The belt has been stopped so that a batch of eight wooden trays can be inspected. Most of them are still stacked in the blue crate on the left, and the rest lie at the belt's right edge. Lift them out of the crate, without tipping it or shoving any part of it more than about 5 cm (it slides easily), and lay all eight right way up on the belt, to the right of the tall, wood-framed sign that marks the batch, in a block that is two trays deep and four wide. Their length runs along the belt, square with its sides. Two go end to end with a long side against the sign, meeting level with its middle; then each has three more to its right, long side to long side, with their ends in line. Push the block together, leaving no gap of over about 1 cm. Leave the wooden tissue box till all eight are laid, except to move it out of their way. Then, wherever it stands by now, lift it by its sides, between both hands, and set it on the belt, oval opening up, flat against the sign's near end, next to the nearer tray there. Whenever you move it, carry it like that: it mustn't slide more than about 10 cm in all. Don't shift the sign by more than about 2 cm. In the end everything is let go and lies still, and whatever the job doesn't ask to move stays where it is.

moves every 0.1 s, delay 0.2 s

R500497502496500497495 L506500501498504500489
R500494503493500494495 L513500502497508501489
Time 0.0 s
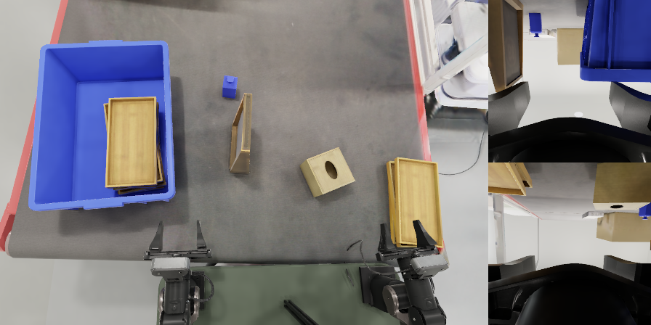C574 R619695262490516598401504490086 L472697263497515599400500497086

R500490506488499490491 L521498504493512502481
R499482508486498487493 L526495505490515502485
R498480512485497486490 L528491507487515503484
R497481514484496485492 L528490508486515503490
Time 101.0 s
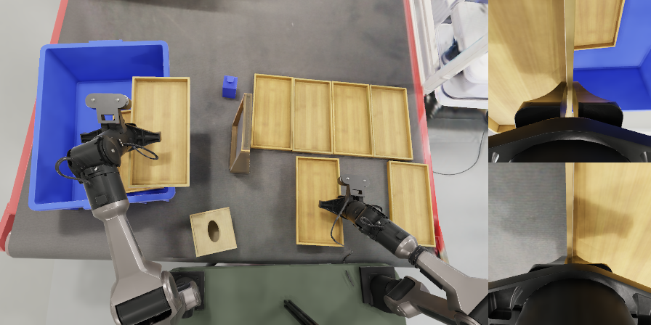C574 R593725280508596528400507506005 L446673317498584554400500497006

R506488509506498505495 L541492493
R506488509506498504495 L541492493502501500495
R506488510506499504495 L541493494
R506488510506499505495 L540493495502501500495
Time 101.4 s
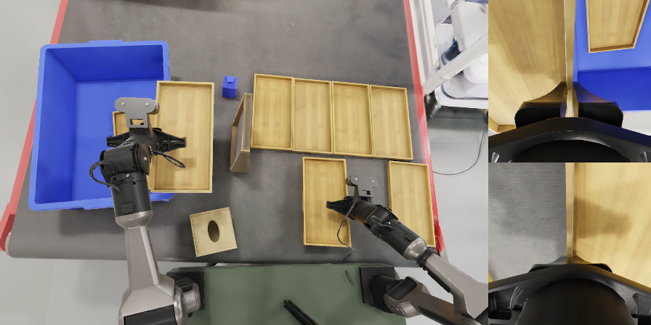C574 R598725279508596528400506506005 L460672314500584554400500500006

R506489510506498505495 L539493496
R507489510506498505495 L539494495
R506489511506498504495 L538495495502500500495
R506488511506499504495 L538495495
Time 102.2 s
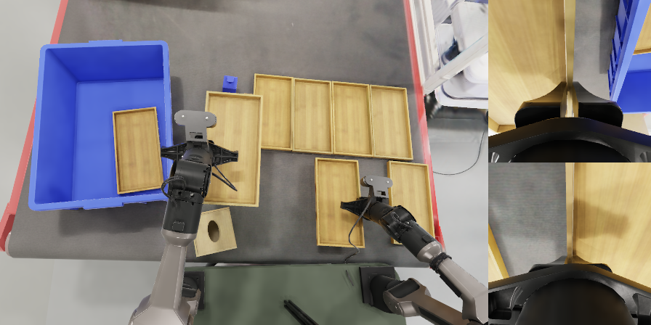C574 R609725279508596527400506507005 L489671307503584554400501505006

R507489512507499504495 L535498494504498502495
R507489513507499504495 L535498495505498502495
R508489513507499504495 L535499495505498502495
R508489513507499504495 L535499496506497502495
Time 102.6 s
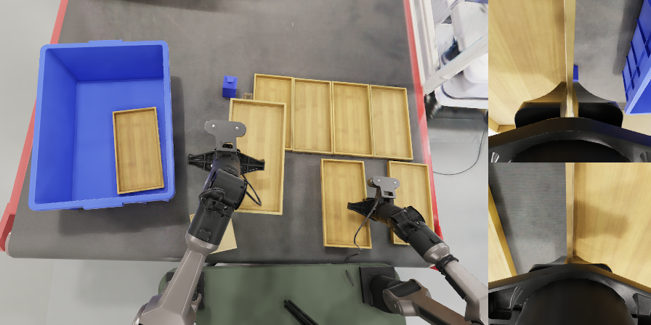C574 R614726278507596527400505506005 L503672303504584555400500506006

R508489513507499504495 L536499497507497502495
R508489514507499504495 L536501498507497502495
R508488514508499503495 L535502499507497503495
R508489514508499503495 L536502499509497503495
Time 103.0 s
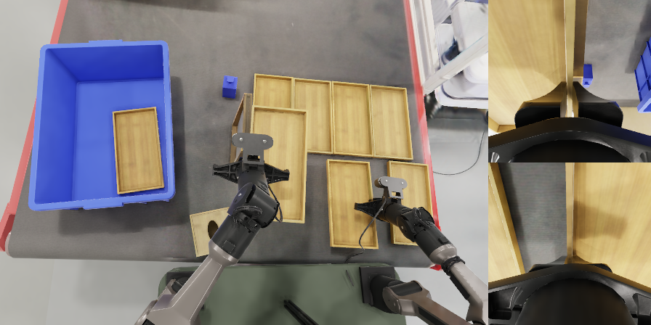C574 R619726278506596526400504506005 L517672298504581558400501506006

R509489515508499503495 L537500500511497503495
R510489515508500503495 L535498500512497502495
R510490515508500503495 L536497501513498502495
R510491515508500502495 L537496502515498502495
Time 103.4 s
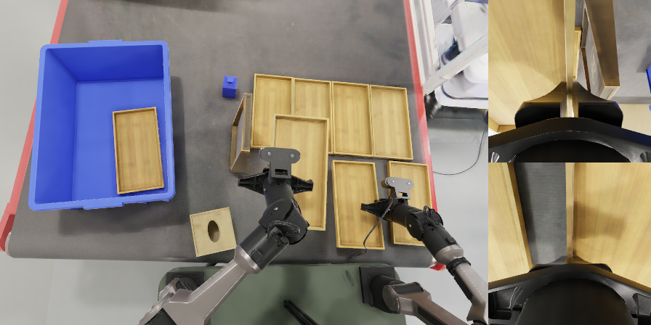C574 R624726278505597526400503506005 L530674294504579562400500506006

R510491516508500502495 L537495502516498502495
R509492516508500502495 L537498503515498502495
R509494516508500502495 L536501503513498501495
R508495515508500502495 L533503504511498501495
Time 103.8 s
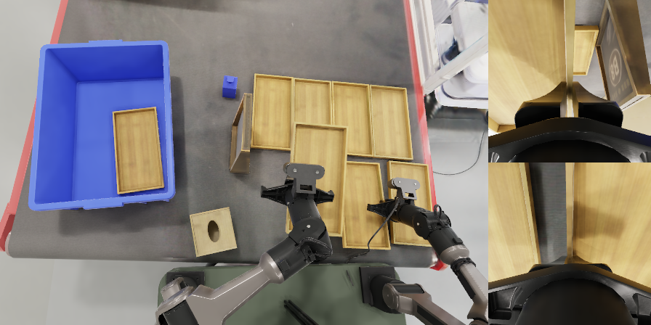C574 R628727277504597526400503505005 L543678290503573568400499505006

R508496515508501502495 L527510505507498501495
R507498516507501501495 L521517506503498502495
R507498516507501501495 L517519506501498502495
R506498516507501501495 L511523507498498502495
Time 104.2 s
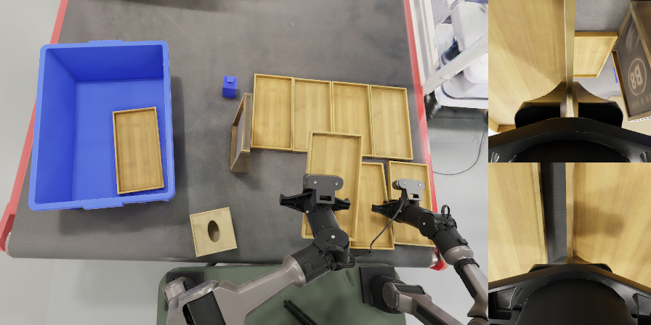C574 R631728277503596527400502504005 L555686287503572569400499505006

R505497515507501501495 L506526507496498501495
R504497515507501501495 L503526508495499501495
R503496515506502501495 L500529509494499502495
R501494515506502501495 L497533510493499504495
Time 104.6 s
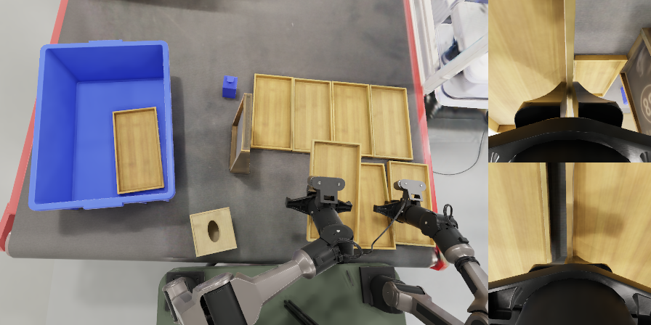C574 R634730277502596528400501504005 L560698286503579562400500505006

R500493515507502501495 L497533509493499504495
R500492516507502501495 L497533509496500504495
R500492516507502501495 L497529508498500503495
R500492515507502501495 L497524508500500503495
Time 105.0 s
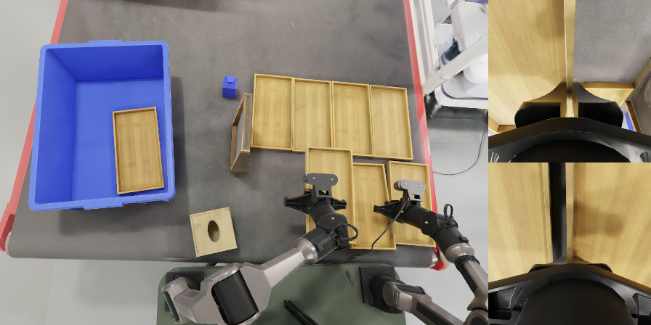C574 R634731277502596527400501504005 L561711286502586551400500504006

R501492514506501500495 L497518508501500503495
R501494510504501500495 L496508509502499503495
R501495507 L495505509503499502495
R500497504 L494504508504499502495
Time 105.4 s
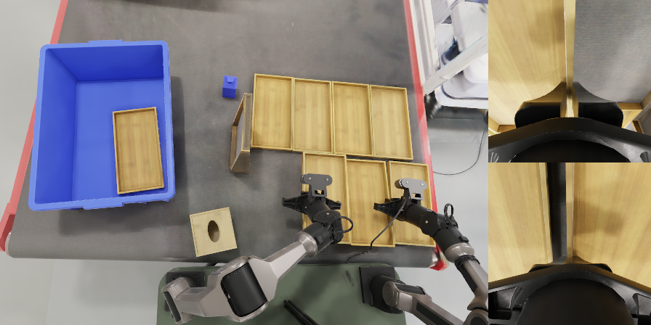C574 R634730280502595531400500505005 L562722286501589546400499505006

R500499502 L495503508504499502495
L494503508504499503495
L495501509505499503495
L494501509505499503495
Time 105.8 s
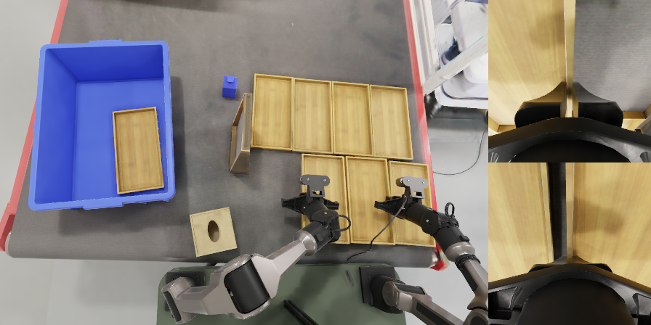C574 R634729281502595532400501505005 L562726285502589545400500505006

L495501509505500503495
L495499508505500503495
L495496508505500503495
L494493508505500503495
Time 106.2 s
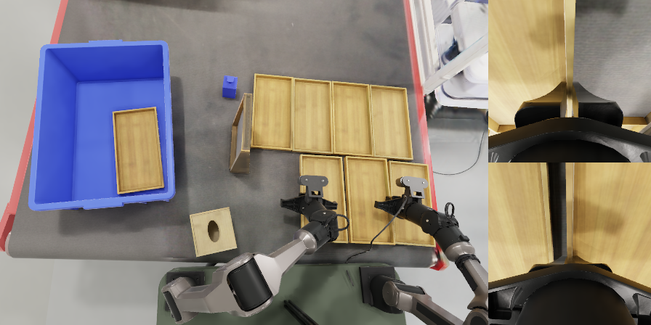C574 R634729281502595532400501505005 L562729286501589545400500504006

L495492507504500503495
L494492507504500503495
L495492506504500503495
L496493505503500502495
